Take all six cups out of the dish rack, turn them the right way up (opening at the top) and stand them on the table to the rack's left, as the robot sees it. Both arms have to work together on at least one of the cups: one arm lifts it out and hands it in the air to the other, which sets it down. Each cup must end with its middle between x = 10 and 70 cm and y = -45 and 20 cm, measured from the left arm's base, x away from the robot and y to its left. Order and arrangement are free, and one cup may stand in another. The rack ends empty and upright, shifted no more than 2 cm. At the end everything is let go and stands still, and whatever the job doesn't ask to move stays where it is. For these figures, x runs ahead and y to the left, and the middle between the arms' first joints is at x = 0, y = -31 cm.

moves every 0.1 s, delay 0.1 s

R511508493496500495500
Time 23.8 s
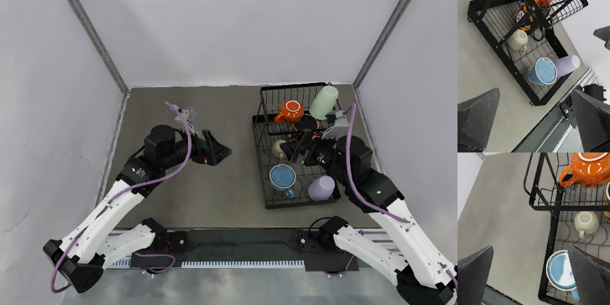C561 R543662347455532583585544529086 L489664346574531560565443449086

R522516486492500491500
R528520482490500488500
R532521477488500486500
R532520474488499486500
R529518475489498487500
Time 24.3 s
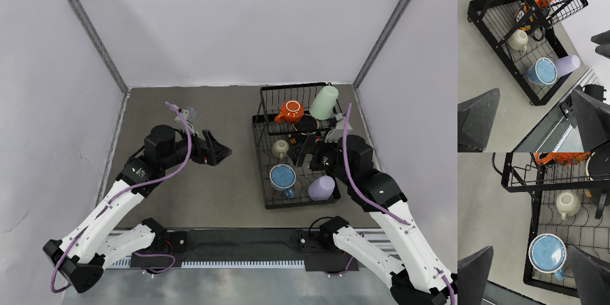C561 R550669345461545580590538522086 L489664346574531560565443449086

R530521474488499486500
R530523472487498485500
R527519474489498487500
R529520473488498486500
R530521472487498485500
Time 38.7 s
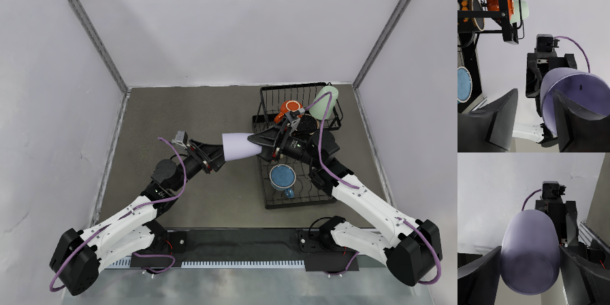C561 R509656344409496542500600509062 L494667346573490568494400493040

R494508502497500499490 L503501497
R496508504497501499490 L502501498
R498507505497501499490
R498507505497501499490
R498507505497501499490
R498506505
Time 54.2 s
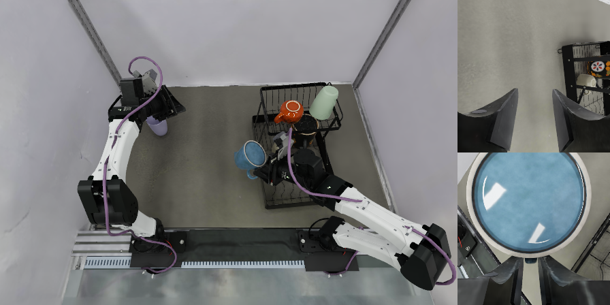C561 R516693340423537552564547561014 L450677393545555571582443493040

R480432519515498531490 L537474482509509485500
R482427521516498533490 L542471478510511483500
R484421522517498535490 L545467476511512482500
R488428516516497531490 L535475480509509485500
R491430514516497530490 L534474479509509486500
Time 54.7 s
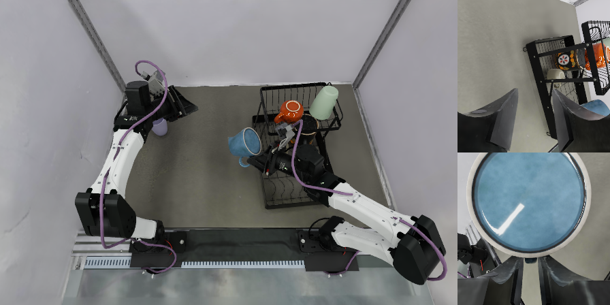C561 R511684348418516555553558562014 L464669387560539569569431479040

R494430512516497530490 L532472480510509485500
R495433511515498528490 L531477480509509486500
R499433513515499529490 L535474476509511485500
R501433511516499529490 L532472477509510486500
R503433510516499528490 L530474478509510486500
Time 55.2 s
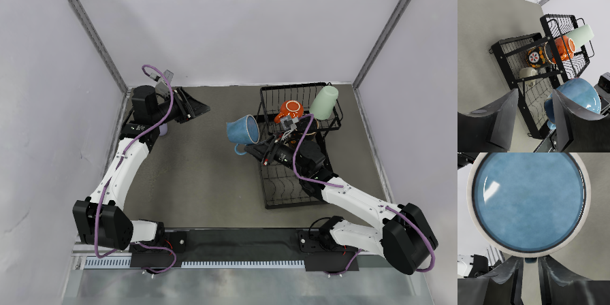C561 R509677353417500556542566563014 L474662382571525566558425467040

R504439505516498523490 L521480482507507489500
R505441501516498521490 L517483485507506491500
R506444499516498519490 L514484488506504492500
R506447500515499518490 L514485487506505493500
R506451500514499517490 L512487487505504493500
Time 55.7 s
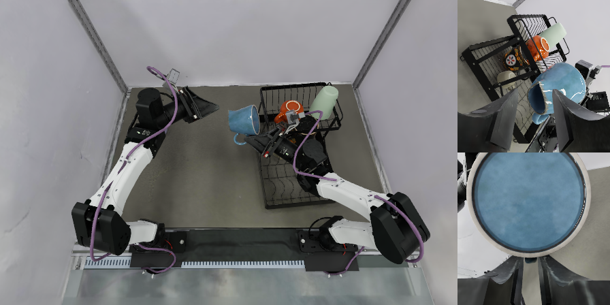C561 R509670359419483556530570565014 L483654377578512561545422457040

R506453499514500515490 L510489488505504494500
R506454498514500514490 L508491489504503495500
R506454497514500514490 L508492489504503495500
R507455498513500514490 L508492489504503496500
R507456499513500514490 L507492489504503496500
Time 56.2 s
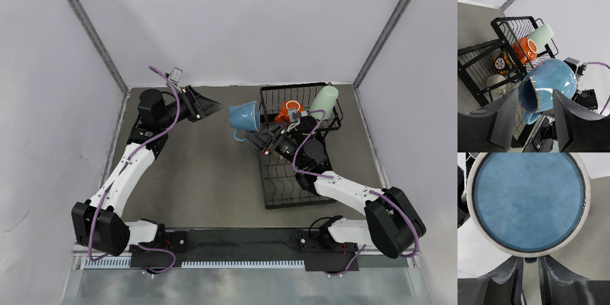C561 R509667360420477556525571566014 L487650375581506559540421453040

R507458498513500512490 L505494491504502496500
R506458497513500511490 L503496492503502497500
R506459495513500510490 L502498493503501497500
R505459494513500510490 L501500493
R505460495513500510490 L501501493
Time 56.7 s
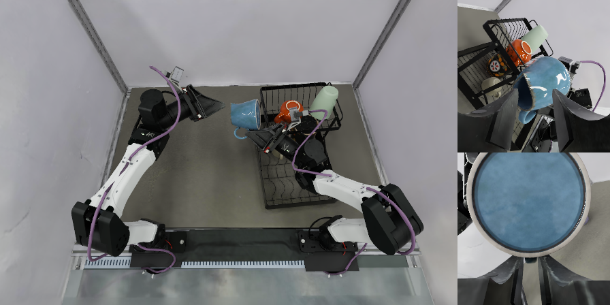C561 R509666361421474556523572566014 L488648375582502558538422450040

R505460495512500509490 L501501493
R505462495512500509490 L501500494
R504467496511500507490 L501498496
R504471496510500506490 L500499498
R503478496507500504490
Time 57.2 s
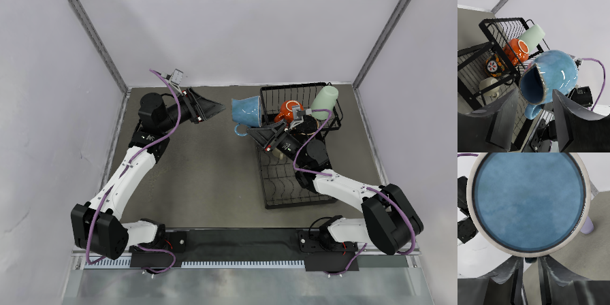C561 R510661361423467554520569570014 L489648373582500557536422449040

R502488496504500503490 L500502500
R501496497 L500502501
hold
R500502499
R500503499
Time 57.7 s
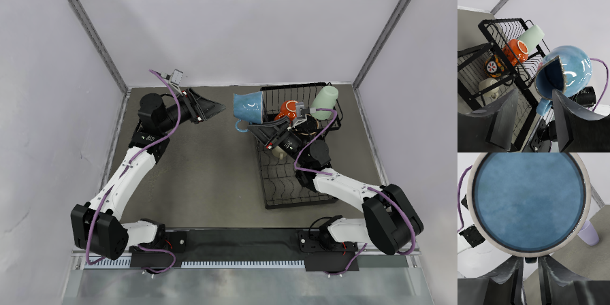C561 R510656360424461552517565574014 L489648373582500557536422448040

R500504500
R500504500
R499505501
R499505501
R500505501
R500505502
R500505502
R500505501
R500505501
R500505501
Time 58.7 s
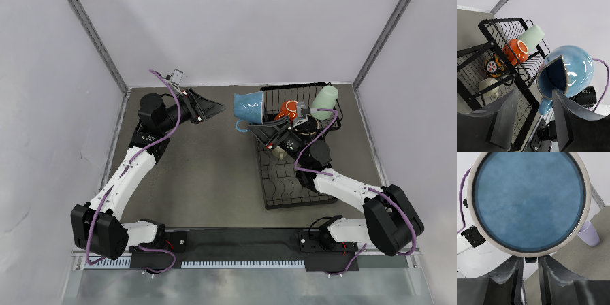C561 R511655360424460552517565574014 L489648373582500557536422448040

R500504501
R500503501
R500502501
hold
hold
